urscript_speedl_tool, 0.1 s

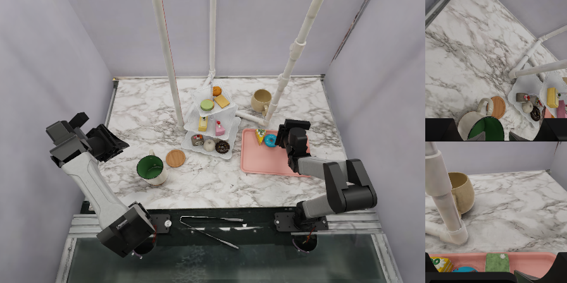R 324 909 533, 9 43 90, 99 1 -11, 52. L -307 718 373, 22 69 69, 77 -56 32, 32. Camera 961, 0 87 49, 100 0 0

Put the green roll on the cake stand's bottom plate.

speedl(in_tool([-0.005, -0.003, 0.027, 0.02, 0.03, -0.02]), a=5) # right
rq_move(78) # right
speedl(in_tool([0.000, 0.000, 0.000, 0.00, 0.00, 0.00]), a=5) # left
rq_move(144) # left
